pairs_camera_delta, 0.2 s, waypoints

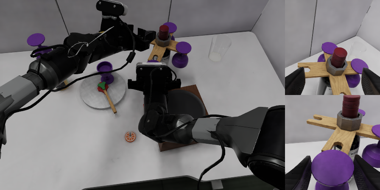R 32 -82 643, -2 -71 71, 100 -1 1, 49. L -4 -173 594, 60 -38 70, 80 36 -49, 69. Camera 694, 0 -51 -86

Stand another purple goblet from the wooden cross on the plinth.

R: position x=-23 y=+1 z=-10 rotation rx=+2.0 ry=-16.1 rz=+8.4 grip=-11 | L: position x=-33 y=+23 z=-39 rotation rx=-7.0 ry=+3.5 rz=-19.1 grip=+1
